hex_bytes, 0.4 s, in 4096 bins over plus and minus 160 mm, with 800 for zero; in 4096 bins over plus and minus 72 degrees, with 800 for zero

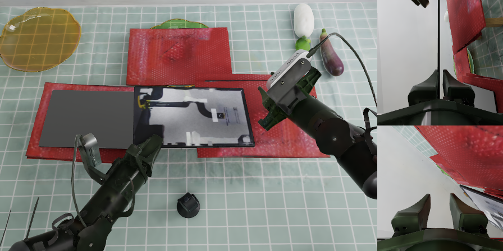R 155 593 391, -33 49 80, -66 48 -57, 32. L -77 605 266, 50 19 85, -13 98 -14, 6. Camera 813, -2 89 45, 100 2 0

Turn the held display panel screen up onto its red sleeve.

6EB91D5C6A3D78E53DB176F04E1A448156EC8A6FFF
